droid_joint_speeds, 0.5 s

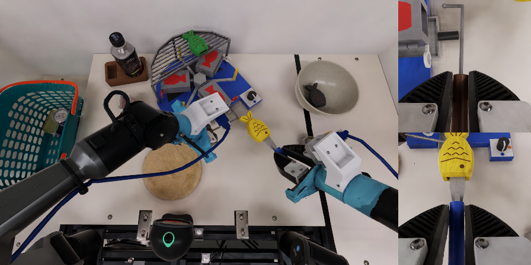R joints -25 53 -32 43 58 -77, 230 -230 139, 54 40 -74, 59 -81 -1, 16. L joints -44 101 -74 -16 39 26, 297 -50 102, 23 -45 -86, -86 -51 4, 15. Camera 145 -25 588, 30 0 -95, 1 -100 0

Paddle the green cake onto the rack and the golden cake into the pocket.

[0.00, 0.00, 0.00, 0.00, 0.00, 0.00, 1.00, 0.35, -0.32, 0.56, -0.72, 0.11, 1.25, 1.00]
